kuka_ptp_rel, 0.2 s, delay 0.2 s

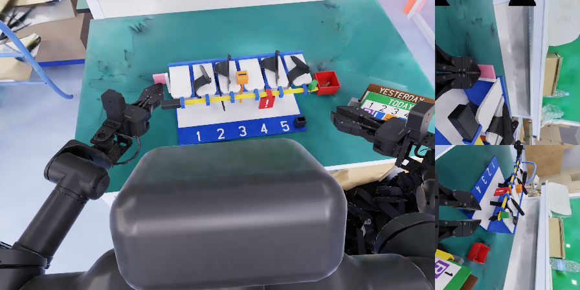R joints 25 -30 -32 -116 -26 22 51, 448 -356 126, 75 56 -35, 60 -80 0, 22. L joints -9 35 -23 -103 33 13 0, 589 133 106, 88 -43 -21, -44 -90 0, 0. Camera 5 4 775, 50 -4 -87, -7 -100 0

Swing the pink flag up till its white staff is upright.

R: GRIP(23.7)
L: PTP_REL {A1 -1.04, A2 -0.39, A3 -0.16, A4 1.05, A5 -0.04, A6 0.13, A7 -0.40}
